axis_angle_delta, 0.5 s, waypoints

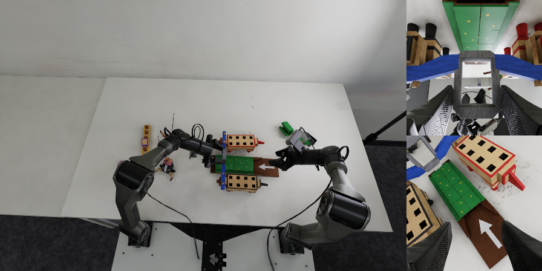R 299 -247 127, 25 64 -73, 77 -59 -25, 59. L 304 -22 121, -2 -82 -58, 100 -3 0, 54. Camera -81 34 996, 48 3 -88, 4 -100 -1

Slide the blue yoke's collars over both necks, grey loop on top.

right position: 0.0 0.0 0.1; rotation: -0.80 0.02 0.60 0.5; gripper: 6.0
left position: 0.0 -0.2 0.0; rotation: -0.72 -0.45 -0.53 0.4; gripper: 1.9
